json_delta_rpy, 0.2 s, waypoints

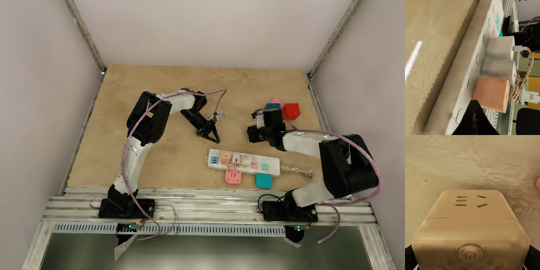R 340 -204 43, 62 18 -77, 28 -96 0, 58. L 271 -35 65, -54 -71 -45, -41 -25 88, 0. Camera -157 41 838, 51 -1 -86, 1 -100 2

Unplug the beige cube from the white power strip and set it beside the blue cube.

{"right": {"position": {"x": -3.0, "y": 0.0, "z": -2.9}, "rotation": {"roll": -0.1, "pitch": 0.8, "yaw": 0.3}, "grip": 0.20}, "left": {"position": {"x": 0.0, "y": 0.0, "z": 0.1}}}
